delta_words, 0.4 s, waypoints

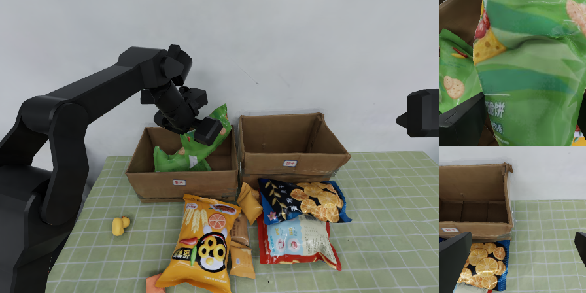R 348 206 277, 1 67 74, 100 -1 -1, 86. L -66 362 418, 30 92 24, 80 -11 -59, 63. Camera 570, -1 68 73, 100 2 0

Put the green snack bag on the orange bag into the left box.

L left 2 down 100 away 7 tipnear 9 tipright 5 close 2
